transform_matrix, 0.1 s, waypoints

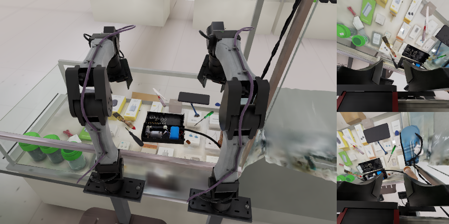R 361 -121 233, 48 -8 -87, -24 -97 -4, 64. L 331 258 195, 40 13 -91, 45 -89 7, 64. Camera -370 -74 774, 71 13 -69, 18 -98 0
right matrix: 0.843 -0.237 0.483 0.361 -0.225 -0.971 -0.083 -0.121 0.488 -0.039 -0.872 0.233; gripper: 0.064
left matrix: 0.795 0.454 0.404 0.331 0.439 -0.888 0.133 0.258 0.419 0.071 -0.905 0.195; gripper: 0.064

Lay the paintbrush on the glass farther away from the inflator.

right matrix: 0.771 -0.366 0.521 0.397 -0.340 -0.929 -0.149 -0.121 0.538 -0.062 -0.840 0.202; gripper: 0.059
left matrix: 0.657 0.631 0.413 0.350 0.602 -0.769 0.216 0.270 0.454 0.106 -0.885 0.158; gripper: 0.057
